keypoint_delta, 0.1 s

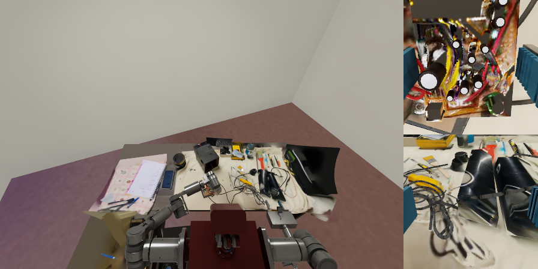R 452 1103 382, -1 34 94, 100 1 1, 74. L 62 1188 512, 10 99 10, 64 1 -77, 66. Camera 1242, -2 74 68, 100 2 0

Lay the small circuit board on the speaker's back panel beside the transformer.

R498498501501500501501500500 L500505498498500504506501495
